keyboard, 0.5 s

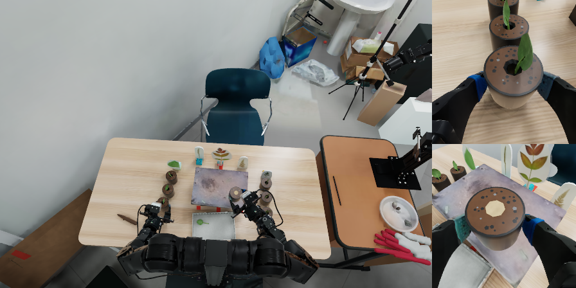R 116 1130 428, -56 34 76, 81 0 59, 58. L -230 1261 422, 21 42 88, 97 1 -24, 58. Camera 1309, 2 85 52, 100 -2 0

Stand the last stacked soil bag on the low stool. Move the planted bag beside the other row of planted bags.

R> a49 f34 w11 i1 q9 x14 L> f11 z24
